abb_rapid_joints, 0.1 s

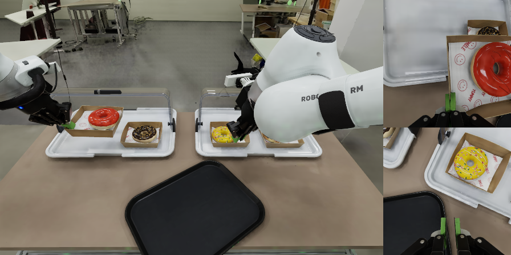R joints 20 -20 11 -146 6 149 4, 440 -151 149, 32 18 -93, 43 -90 -3, 16. L joints -17 -31 16 -151 -12 144 7, 468 353 169, 34 -27 -90, -2 -96 28, 2. Camera -44 -3 566, 78 -1 -62, -1 -100 1
T_ROB_R: MoveAbsJ [20.5,-19.5,10.7,-146.0,6.5,149.2,3.6], vmax, fine, tool0;
T_ROB_R: g_MoveTo 15.9;
T_ROB_L: MoveAbsJ [-16.5,-30.6,15.6,-151.2,-12.3,144.2,6.8], vmax, fine, tool0;
T_ROB_L: g_MoveTo 2.3;

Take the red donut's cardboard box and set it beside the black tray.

T_ROB_R: MoveAbsJ [20.6,-19.6,11.2,-144.0,7.4,145.5,5.7], vmax, fine, tool0;
T_ROB_L: MoveAbsJ [-16.9,-31.8,11.8,-152.5,-12.2,145.6,2.4], vmax, fine, tool0;
T_ROB_L: g_MoveTo 0.4;
